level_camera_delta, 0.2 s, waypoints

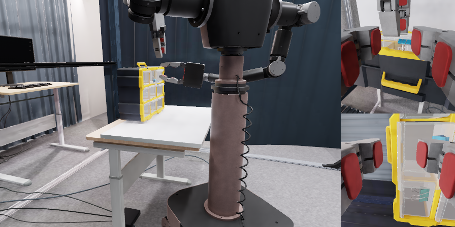R -56 63 1457, -96 -13 24, -13 99 1, 53. L -58 -33 1423, 10 94 32, -31 33 -89, 50. Camera 355, 0 23 97, 100 0 0

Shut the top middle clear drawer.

R492499503501499501500 L500500500500500500499
